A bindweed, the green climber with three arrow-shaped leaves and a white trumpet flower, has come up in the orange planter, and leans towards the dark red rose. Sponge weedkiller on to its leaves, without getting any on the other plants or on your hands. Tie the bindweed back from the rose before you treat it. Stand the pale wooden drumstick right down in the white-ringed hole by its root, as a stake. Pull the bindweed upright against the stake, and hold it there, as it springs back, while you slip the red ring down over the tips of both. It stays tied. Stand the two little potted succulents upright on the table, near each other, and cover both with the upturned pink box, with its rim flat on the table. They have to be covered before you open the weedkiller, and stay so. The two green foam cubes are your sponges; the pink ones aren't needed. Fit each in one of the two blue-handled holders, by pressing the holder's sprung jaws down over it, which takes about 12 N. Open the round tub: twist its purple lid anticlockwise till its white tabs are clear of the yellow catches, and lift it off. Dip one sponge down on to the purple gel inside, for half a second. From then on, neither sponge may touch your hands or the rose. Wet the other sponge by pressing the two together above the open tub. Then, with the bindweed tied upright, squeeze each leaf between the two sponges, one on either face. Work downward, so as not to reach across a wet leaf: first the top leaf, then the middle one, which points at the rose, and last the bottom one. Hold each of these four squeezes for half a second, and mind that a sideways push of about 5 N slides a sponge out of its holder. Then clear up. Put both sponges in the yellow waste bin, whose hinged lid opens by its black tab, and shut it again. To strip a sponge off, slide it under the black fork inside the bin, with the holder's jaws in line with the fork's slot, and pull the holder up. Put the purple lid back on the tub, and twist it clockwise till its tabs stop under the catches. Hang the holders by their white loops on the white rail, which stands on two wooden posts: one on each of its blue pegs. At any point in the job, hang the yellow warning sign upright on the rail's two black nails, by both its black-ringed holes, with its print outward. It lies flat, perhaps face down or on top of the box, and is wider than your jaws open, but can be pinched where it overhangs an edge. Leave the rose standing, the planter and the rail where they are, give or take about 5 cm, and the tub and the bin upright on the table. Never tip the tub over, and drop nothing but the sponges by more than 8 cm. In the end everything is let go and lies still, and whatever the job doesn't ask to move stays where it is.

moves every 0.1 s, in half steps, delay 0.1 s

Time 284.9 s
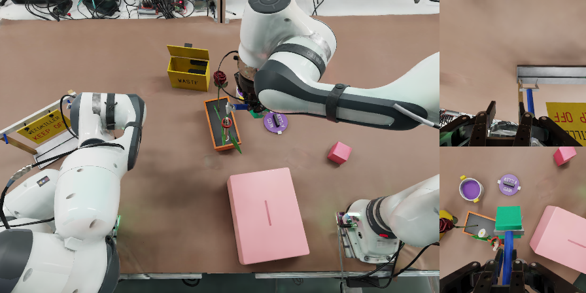C570 R522670343501600500555500416016e623589279 L392718351464576555417501444038e432618238

L496468498506498511500
L493466501506498511500
L493466501506498511500
L493466501506498511500
L493468501506498511500
L493468501506498511500
L493468501506498511500
L493468501506498511500
L493468501506498511500
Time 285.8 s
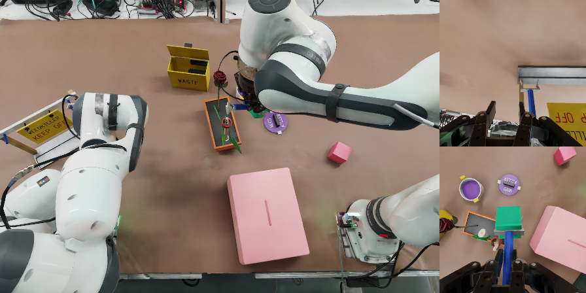C570 R522670343501600500555500416016e623589279 L392718350464576555417501444038e432619237

L496470501508498509500
L497474503508498506500
L497482503507498505500
L494488502504500505500
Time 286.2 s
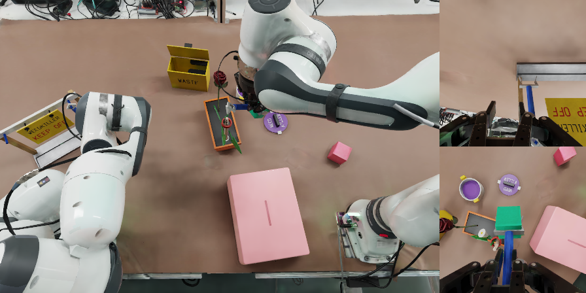C570 R522670343501600500555500416016e623589279 L393715350462574556417500444038e433621235

L493492504
L493494504
L494496502
L494496502
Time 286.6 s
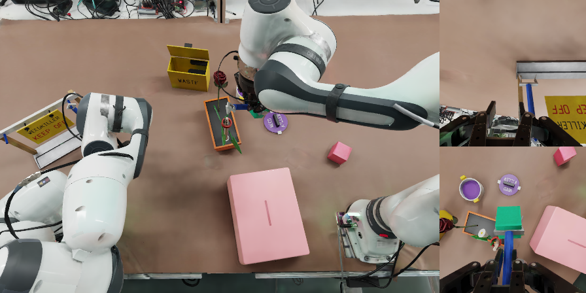C570 R522670343501600500555500416016e623589279 L392715350461573556417499444038e433622234

L494496502
L494496502
L494496502
L494496502
L497496503
L497496503
L504496505503498497500e500502497
L520492509506502492500e492498491
L551486518513506484500e481492480
L590476527520510473500e466484466
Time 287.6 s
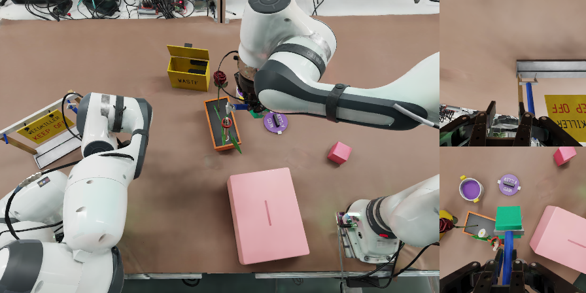C570 R522670343501600500555500416016e623589279 L393714351462573557417500444038e433622233

L630464532525514461500e449476454
L666450534529518447500e431468445
L693432530532520438500e414460444
L710410521532520429500e397450445
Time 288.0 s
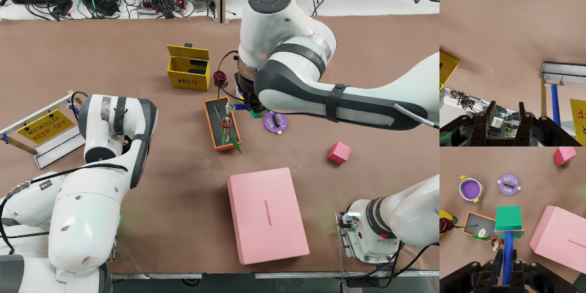C570 R522670343501600500555500416016e623589279 L410708355478570568416521451038e427621227

L721388507529522422500e381442450
L729368492525520412500e364434462
L724350476520518405500e352428477
L708334463512516402500e341420496
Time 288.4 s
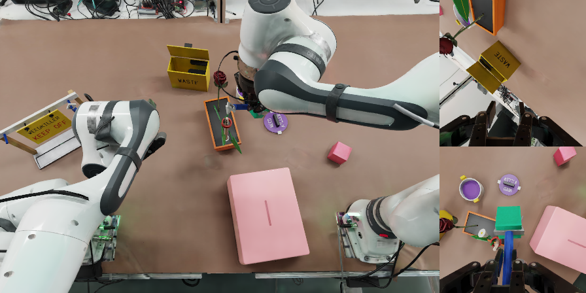C570 R522670343501600500555500416016e623589279 L444689356511557581427560468038e412618216

L686326452501512401500e335416517
L666324446490508397500e336414540
L634328452478502399500e339416560
L600340461468498405500e343418580
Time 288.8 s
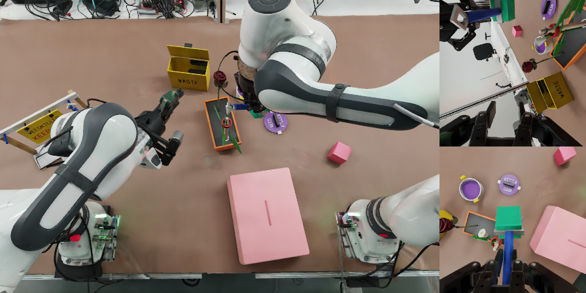C570 R522670343501600500555500416016e623589279 L474657345544535583467592479038e388612211

L574364470456494412500e356422598
L554390487447492420500e370426615
L538422499437490430500e382430631
L529458513429488439500e400434642
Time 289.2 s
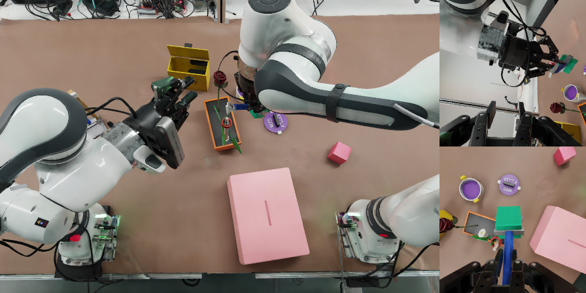C570 R522670343501600500555500416016e623589279 L486628334560520578515592464038e364605218

L526496522422486450500e417438651
L529532528417486462500e438444655
L533564527416488474500e460448655
L536592525418488485500e479454650
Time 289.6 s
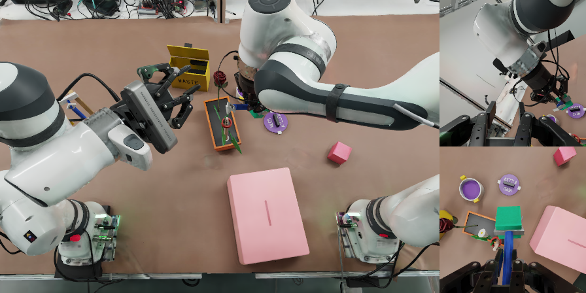C570 R522670343501600500555500416016e623589279 L487617332565525572545563437038e346600234

L539612519420490494500e496458643
L542626510422490502500e511462633
L543634501427492509500e523466621
L540638492435494515500e532470608
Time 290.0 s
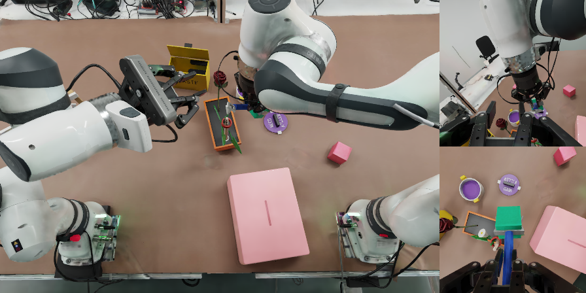C570 R522670343501600500555500416016e623589279 L490624331567543560553528420038e339597252

L537636488443496519500e539472595
L533630486451496522500e545474580
L527618488459498523500e546476565
L522604492467498522500e546478550
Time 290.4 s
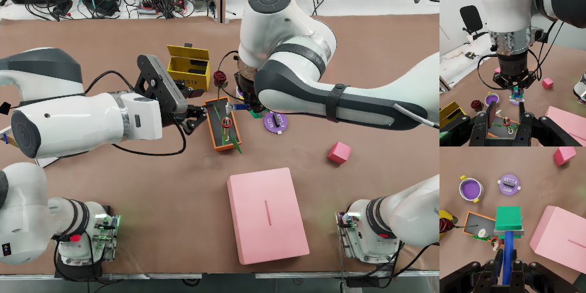C570 R522670343501600500555500416016e623589279 L494635326567558547554505416038e339596264

L517590499477498522500e545480536
L512576505487500521500e543482521
L510568510492500522500
L509562511495500519500
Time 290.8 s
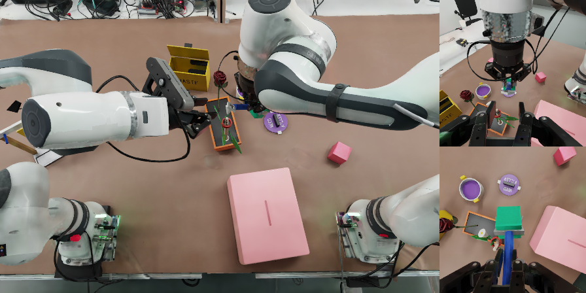C570 R522670343501600500555500416016e623589279 L496640324566563540554497416038e339595269

L509562514497500521500
L509562514497500521500
L509562514497500521500
L509562514497500521500
L509562511497500521500
L509564511495500519500
L510556510497502518500
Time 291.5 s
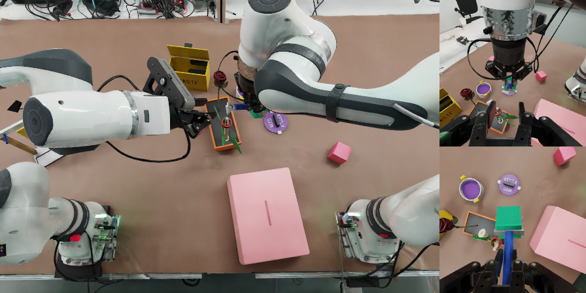C570 R522670343501600500555500416016e623589279 L495641325565565540555497417038e340595269

L510550510498502517500
L508546509499502514500
L506546508499502514500
L506546508499502514500
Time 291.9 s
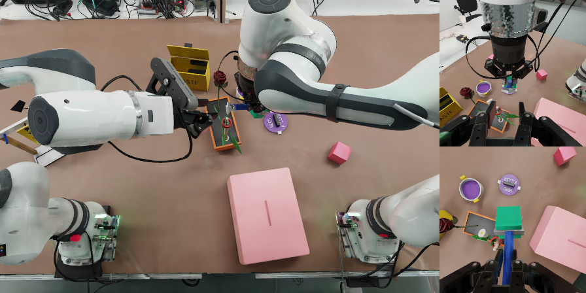C570 R522670343501600500555500416016e623589279 L496642325564566540555497417038e341595269

L506546508499502514500
L506546508499502514500
L506546508499502514500
L506546508499502514500
L506540508499502511500
L505528506499500508500
L504512505
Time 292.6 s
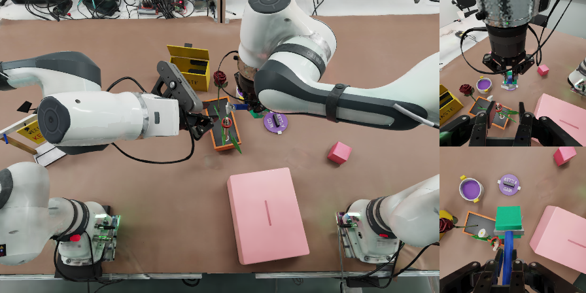C570 R522670343501600500555500416016e623589279 L496647325561569539555499416038e343594269

hold
L498498501
L496498501
L496498501
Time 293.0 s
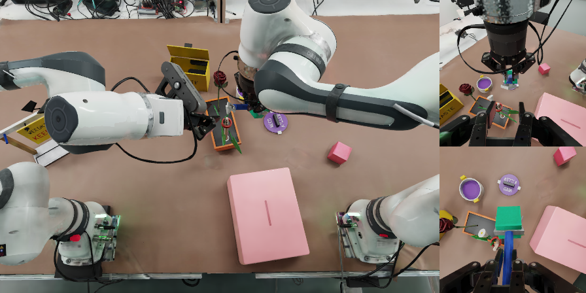C570 R522670343501600500555500416016e623589279 L497648326560569539555500416038e345593270

L496498501
L508506509500500500520
L520512517501500502520
L530518524501500502520
L543520530500500500508
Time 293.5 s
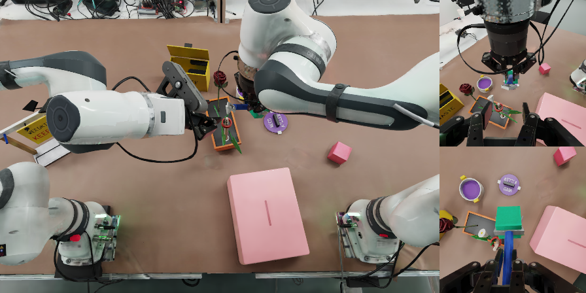C570 R522670343501600500555500416016e623589279 L498648327560570539555500416054e347593270

L547522531
L548522533
L544522528
L539522525
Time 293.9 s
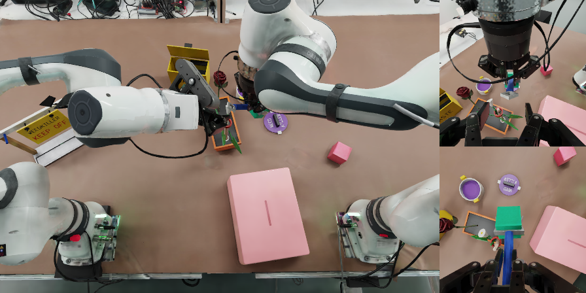C570 R522670343501600500555500416016e623589279 L503652331559570539555500417058e354590271

L527514517
L521512513
L517510512
L516510510
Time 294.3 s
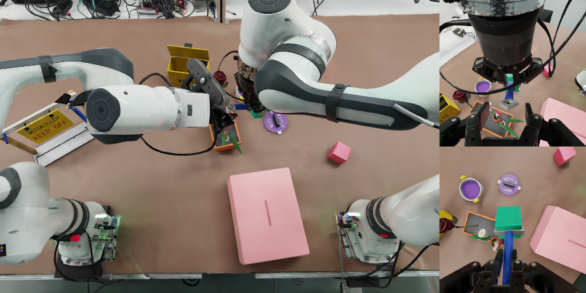C570 R522670343501600500555500416016e623589279 L508655333559571539555501417058e361589273

L512506508
L512508508
L512508508
L513508510
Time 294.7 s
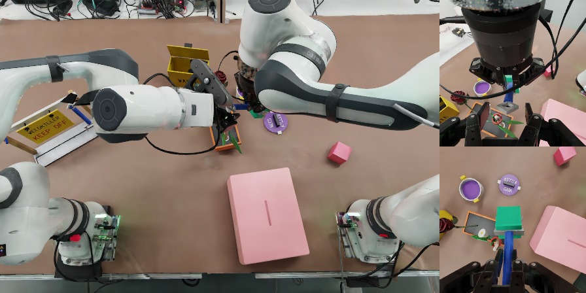C570 R522670343501600500555500416016e623589279 L509657334559571539555501416058e363588273

L512510511
L510506510
L506502508
L504498505
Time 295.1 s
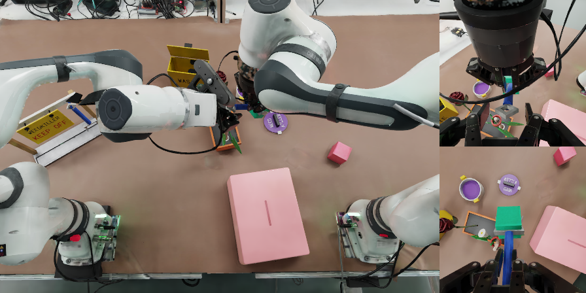C570 R522670343501600500555500416016e623589279 L511659335559571539555501416058e366588274

L503496503
L500496503
L500496503
L500496503
L500496503
L500496503
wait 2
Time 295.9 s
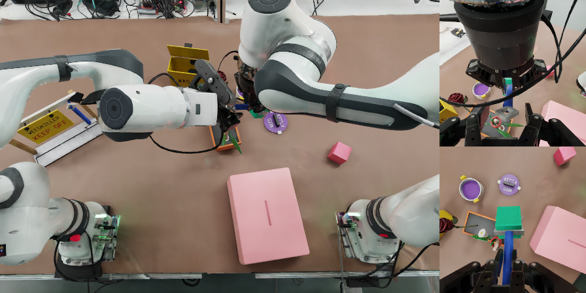C570 R522670343501600500555500416016e623589279 L511658336560570539555500416058e366588274

hold
hold
hold
L497504500
L497504500
L497504500
L499504498
L499504498
L499502498
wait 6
L499502498500500500460
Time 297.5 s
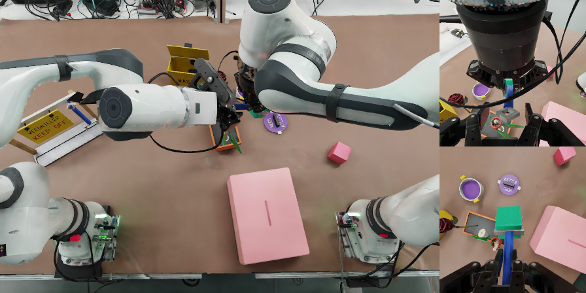C570 R522670343501600500555500416016e623589279 L511658336560570539555500416058e366588274

L499502498500500500460
L499500498500500500460
L499500498501500502460
L497500500501500502464
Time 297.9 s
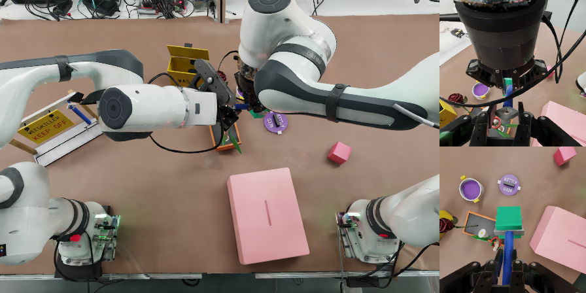C570 R522670343501600500555500416016e623589279 L511658336560570539555500416036e366588274

L497500500501500502465
L497500500501500502465
hold
hold
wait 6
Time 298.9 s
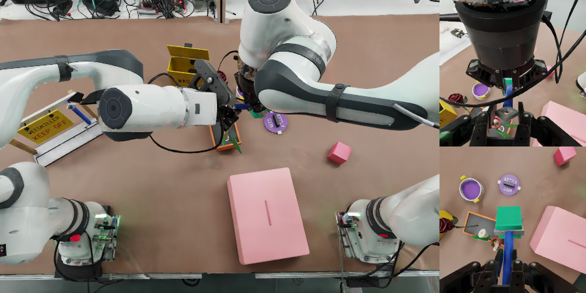C570 R522670343501600500555500416016e623589279 L511658336560570539555500416036e366588274

hold
hold
R500500500500500500533
R500500500500500500533
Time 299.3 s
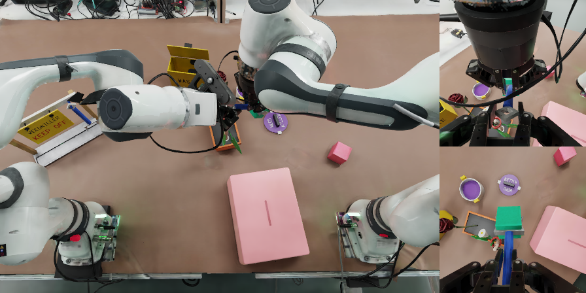C570 R522670343501600500555500416016e623589279 L511658336560570539555500416036e366588274

R500500500500500500533
R500500500500500500523 L502496499
R500500500500500500511 L503492497
L503492500
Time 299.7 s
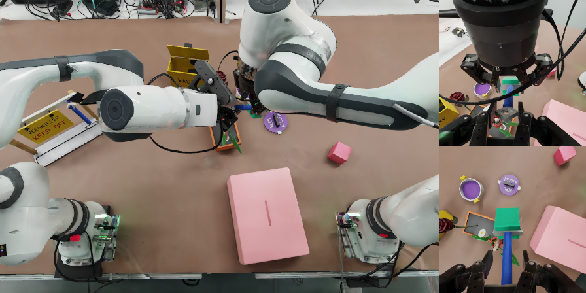C570 R522670343501600500555500416048e623589279 L511659336559571540555501416036e366588274

L503492500
L503492500
L503492500
L503492500
L503492500
L503492500
L503492500
L503494500
R500496500 L502494499
R500494500
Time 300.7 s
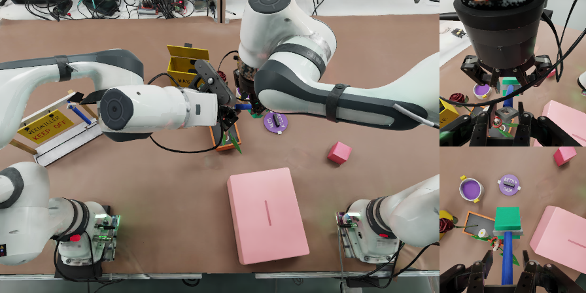C570 R522670343501600500555500416048e623589279 L511659336559570540555501416036e366588274

R500472500
R500452500
R502434499
R502426499
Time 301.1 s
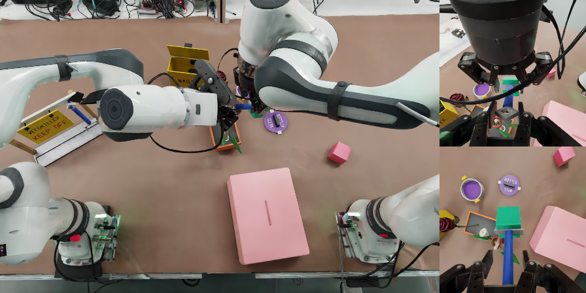C570 R522667343501600500555500416048e623589279 L511658336559570540555501416036e366588274

R502446499
R502466499
R503486497
R503496497
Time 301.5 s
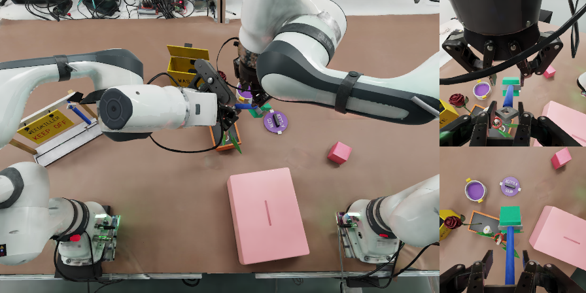C570 R521659343500600501555500417048e623589279 L511658336560570540555501416036e366588274

R505500496
R503500497
R503500497
R503500497
R503500497
R503500497
R503500497
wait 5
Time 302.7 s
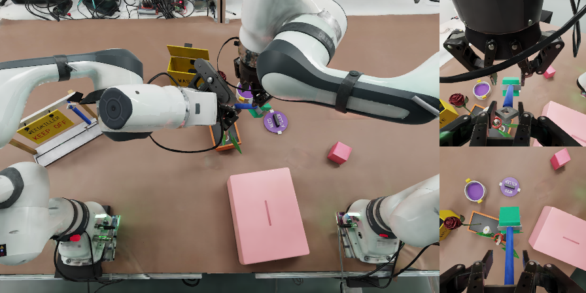C570 R522659343501600500555500417048e623589279 L511658336560570540555501416036e366588274

hold
hold
R520498515500492500500 L475488508495494504490
R535500530502484499500 L450474518492486509490
R551500543502476499500 L426458527489480515490
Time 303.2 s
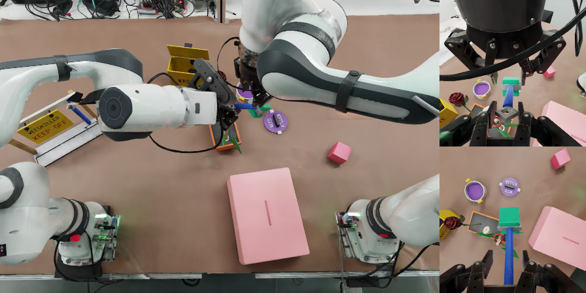C570 R522659343501600500556500417048e623589279 L510658336558571540556500417036e365588274

R546500537502478499500 L435454522492484512490
R554514544502476499500 L434448526491484515490
R559526547500472500500 L430450529490482516490
R567538556500470500500 L426452536488480520490
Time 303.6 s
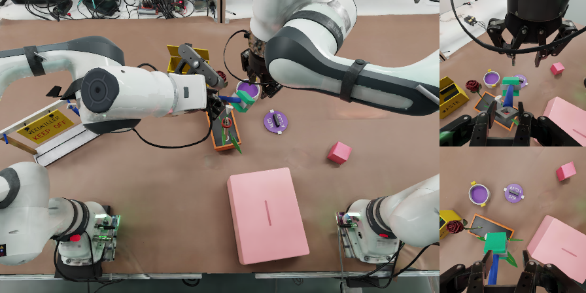C570 R528659350502600500564499423048e624589279 L500653340550577540565498424035e357589273

R553532545501476502500 L449460529491486515490
R548540546503476503500 L452462539493486514490
R546546543504472505500 L451470548490484513490
R552556548504468505500 L443472560488482517490
